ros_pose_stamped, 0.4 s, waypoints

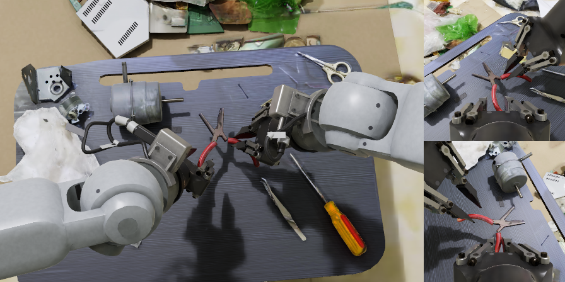R 455 -67 66, 17 47 -87, 95 -32 1, 12. L 430 -10 88, 38 -33 -86, -64 -77 1, 29. Camera 161 -4 1137, 27 -2 -96, -8 -100 0
right_pose: {position: {x: 0.4555, y: -0.0672, z: 0.0663}, orientation: {x: -0.785, y: -0.563, z: -0.212, w: 0.148}}
right_gripper: {position: 0.0120}
left_pose: {position: {x: 0.4298, y: -0.0100, z: 0.0879}, orientation: {x: 0.908, y: -0.327, z: 0.244, w: 0.092}}
left_gripper: {position: 0.0293}

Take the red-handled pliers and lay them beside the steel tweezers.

right_pose: {position: {x: 0.4552, y: -0.0670, z: 0.0662}, orientation: {x: -0.785, y: -0.563, z: -0.212, w: 0.148}}
right_gripper: {position: 0.0000}
left_pose: {position: {x: 0.4426, y: -0.0181, z: 0.0638}, orientation: {x: 0.909, y: -0.325, z: 0.245, w: 0.090}}
left_gripper: {position: 0.0282}
